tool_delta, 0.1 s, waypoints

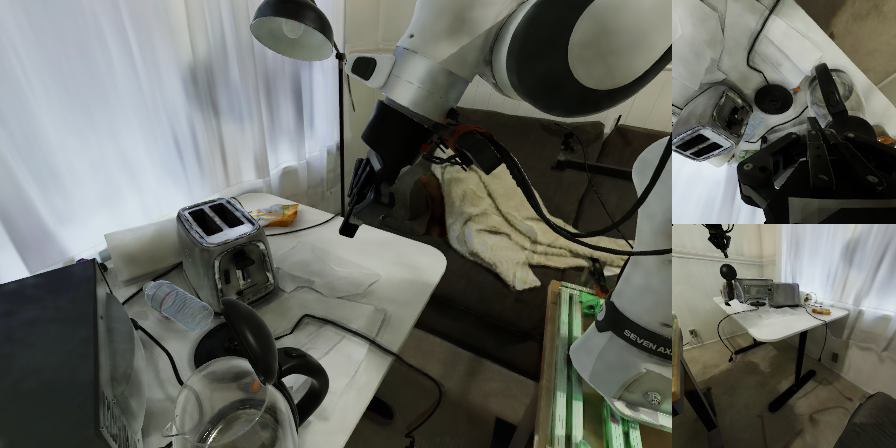R 19 231 379, -39 92 -3, 10 1 -100, 0. Camera 552, 0 51 86, 100 0 0

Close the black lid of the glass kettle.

R470545546496504490501
